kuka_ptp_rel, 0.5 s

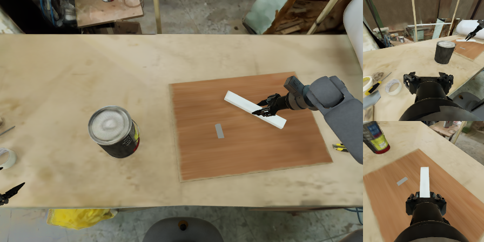R joints -142 -32 97 77 53 -33 -54, 588 -306 92, 27 42 -87, 85 -53 0, 43. L joints 135 -41 -114 -93 -39 24 77, 298 579 170, 71 -41 -57, -49 -87 0, 102. Camera 157 22 912, 42 -1 -91, -1 -100 1

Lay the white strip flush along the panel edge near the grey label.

R: PTP_REL {A1 12.17, A2 -4.78, A3 -15.48, A4 14.27, A5 31.45, A6 -6.94, A7 31.94}
R: GRIP(0.0)
